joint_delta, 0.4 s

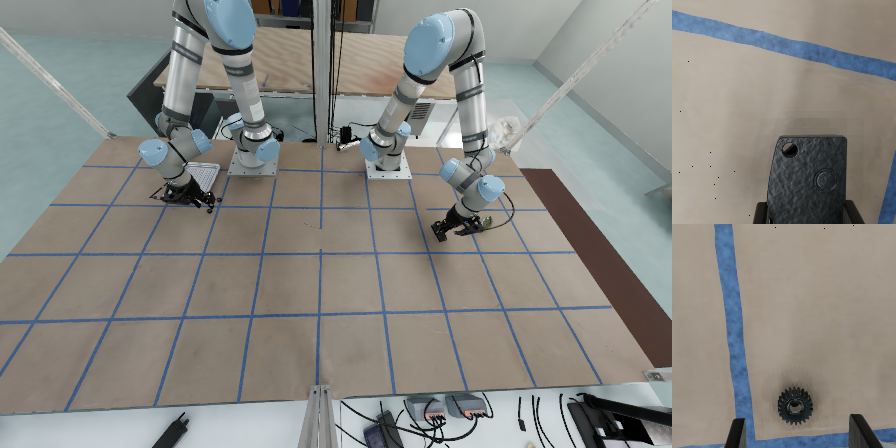R joints 46 -92 140 -138 -89 -40, 340 -518 46, -1 1 -100, -8 -100 0, 56. L joints -55 -104 -122 -44 90 22, 464 538 45, 0 0 -100, 21 -98 0, 40. Camera 866 9 805, -50 7 -86, 3 100 6

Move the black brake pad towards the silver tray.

R500500500500500500501 L392488514498500412460
